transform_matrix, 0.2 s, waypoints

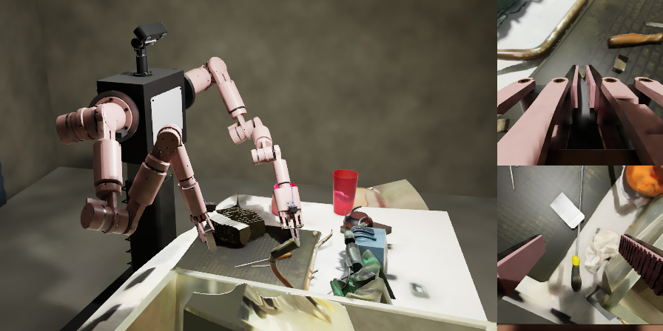R 391 -432 174, 29 3 -96, 64 -75 17, 81. L 536 -45 21, 38 -52 -77, -80 -59 0, 9. Camera 940 -1614 885, -32 88 -34, 94 34 0
right matrix: 0.714 0.636 0.295 0.391 0.657 -0.753 0.032 -0.432 0.242 0.171 -0.955 0.174; gripper: 0.081
left matrix: 0.457 -0.804 0.380 0.536 -0.617 -0.594 -0.516 -0.045 0.641 0.001 -0.768 0.021; gripper: 0.009

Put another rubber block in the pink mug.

right matrix: 0.713 0.636 0.295 0.391 0.658 -0.753 0.032 -0.432 0.243 0.171 -0.955 0.174
left matrix: 0.457 -0.805 0.380 0.533 -0.617 -0.594 -0.516 -0.041 0.641 0.001 -0.768 0.028; gripper: 0.000
